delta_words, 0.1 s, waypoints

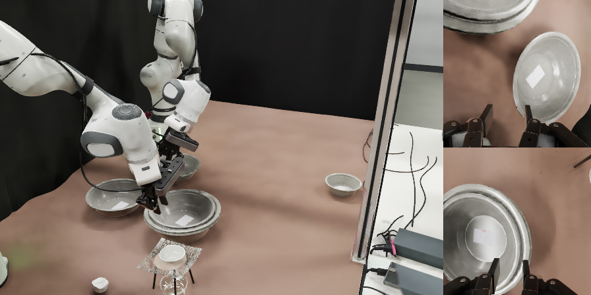R -183 698 1066, 14 96 26, -47 29 -83, 31. L -239 738 1372, -50 84 -21, -77 -55 -32, 44. Camera 860, 0 43 90, 100 0 0

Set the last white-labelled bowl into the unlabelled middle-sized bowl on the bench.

R right 0 tipaway 0 close 1 L left 4 down 8 near 17 ccw 1 tipright 1 close 1
